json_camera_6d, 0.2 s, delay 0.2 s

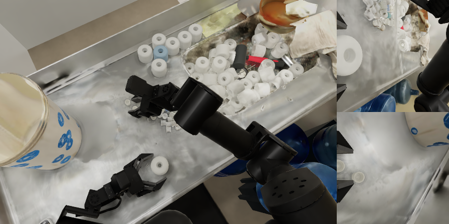R -120 -20 771, -70 12 71, 17 -93 32, 41. L -33 179 705, 81 -33 48, 50 82 -29, 78. Camera 880, 0 -33 -94
{"right": {"position": [-0.120, -0.020, 0.771], "rotation": [-0.695, -0.347, -0.630, 0.172, -0.931, 0.322], "gripper": 0.041}, "left": {"position": [-0.033, 0.179, 0.705], "rotation": [0.297, -0.473, -0.829, 0.500, 0.817, -0.287], "gripper": 0.078}}

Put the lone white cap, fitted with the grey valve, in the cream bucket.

{"right": {"position": [-0.121, -0.018, 0.772], "rotation": [-0.694, -0.348, -0.630, 0.171, -0.930, 0.325], "gripper": 0.005}, "left": {"position": [-0.033, 0.177, 0.705], "rotation": [0.297, -0.470, -0.831, 0.503, 0.817, -0.283], "gripper": 0.040}}
